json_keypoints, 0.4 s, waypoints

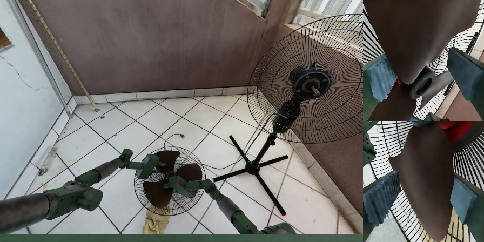R 519 72 70, 20 70 -69, -20 -66 -73, 53. L 651 125 72, 29 -69 -67, 46 -51 73, 52. Base. Camera 137 1 1022, 71 0 -71, 0 -100 0
{"right": {"points": [495.0, -12.2, 152.2, 525.9, 96.0, 96.5, 511.2, 48.0, 43.3]}, "left": {"points": [616.9, 207.5, 152.0, 668.2, 106.6, 98.3, 634.7, 143.4, 45.8]}, "base": [0.0, 0.0, 0.000]}

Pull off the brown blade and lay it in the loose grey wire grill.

{"right": {"points": [491.9, -28.1, 174.6, 523.1, 80.1, 119.5, 508.3, 33.3, 66.5]}, "left": {"points": [612.6, 222.6, 174.8, 665.1, 121.4, 122.6, 631.4, 157.4, 69.4]}, "base": [0.1, 0.0, -0.001]}
